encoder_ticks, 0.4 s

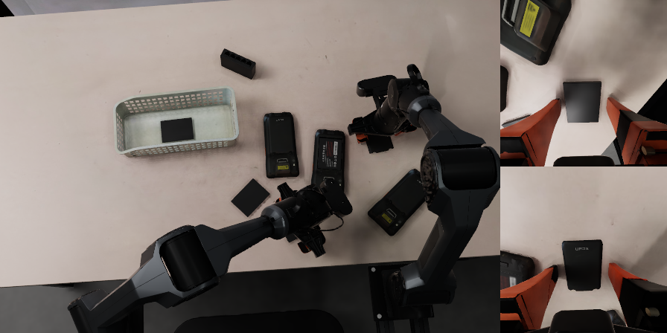R joints -2 117 -65 1 44 -12, 348 -311 13, -2 0 -100, 12 -99 0, 81. L joints -70 128 -91 -2 57 2, 158 -104 12, 0 0 -100, -93 -37 0, 73. Camera 2 17 1105, 26 -3 -96, -10 -99 0
2021,3385,1305,2061,2553,1912,81,1247,3508,1011,2027,2701,2074,73

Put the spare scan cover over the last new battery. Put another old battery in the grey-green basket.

2025,3384,1309,2062,2539,1910,39,1250,3508,1014,2027,2698,2077,32
